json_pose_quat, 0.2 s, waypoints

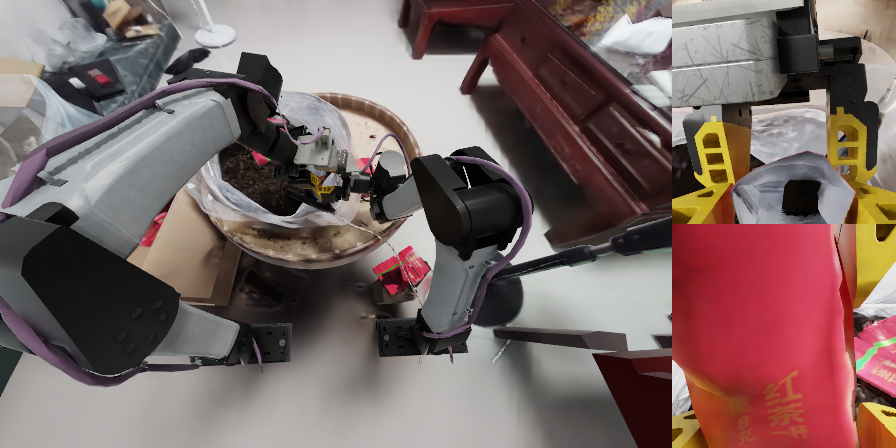R 382 32 555, 16 99 2, 96 -16 21, 56. L 359 31 613, 17 -58 -79, -92 18 -33, 45. Camera 49 8 981, 42 -4 -91, -4 -100 2
{"right": {"position": [0.382, 0.032, 0.555], "rotation": [0.403, -0.482, -0.506, -0.590], "gripper": 0.056}, "left": {"position": [0.359, 0.031, 0.613], "rotation": [0.110, 0.563, -0.761, 0.301], "gripper": 0.045}}

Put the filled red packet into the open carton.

{"right": {"position": [0.384, 0.030, 0.555], "rotation": [0.398, -0.485, -0.503, -0.595], "gripper": 0.054}, "left": {"position": [0.358, 0.030, 0.614], "rotation": [0.113, 0.563, -0.761, 0.300], "gripper": 0.040}}
